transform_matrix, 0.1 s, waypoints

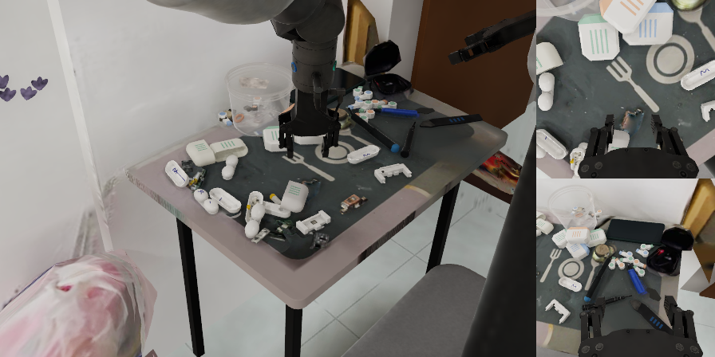R 254 -219 162, 79 14 -59, 16 -99 -2, 72. L 352 52 56, 14 -16 -98, -71 -70 1, 46. Camera -119 650 579, 54 -58 -61, -73 -68 0
right matrix: 0.587 0.159 0.793 0.254 0.079 -0.987 0.140 -0.219 0.805 -0.020 -0.592 0.162; gripper: 0.072
left matrix: 0.691 -0.709 0.142 0.352 -0.691 -0.705 -0.159 0.052 0.213 0.012 -0.977 0.056; gripper: 0.046

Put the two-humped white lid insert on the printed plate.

left matrix: 0.583 -0.803 0.122 0.419 -0.786 -0.596 -0.165 0.114 0.205 0.000 -0.979 0.056; gripper: 0.033
